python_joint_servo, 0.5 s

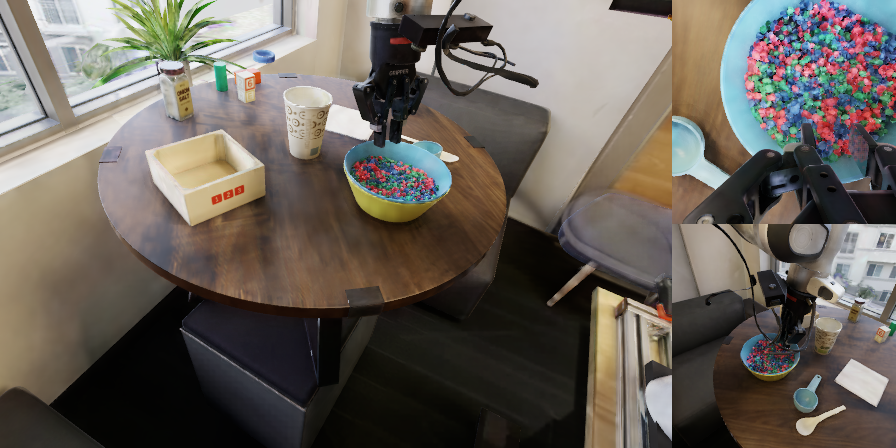R joints -2 17 0 -93 6 100 18, 602 -1 104, -18 12 -98, 40 92 3, 32. Camera 424 510 392, 32 -66 -67, -85 -52 10
arm.servo_j([-0.039, 0.298, -0.007, -1.619, 0.102, 1.748, 0.320])
arm.gripper.move(0.032)

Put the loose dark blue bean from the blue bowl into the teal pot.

arm.servo_j([-0.041, 0.422, -0.015, -1.441, 0.089, 1.645, 0.350])
arm.gripper.move(0.031)
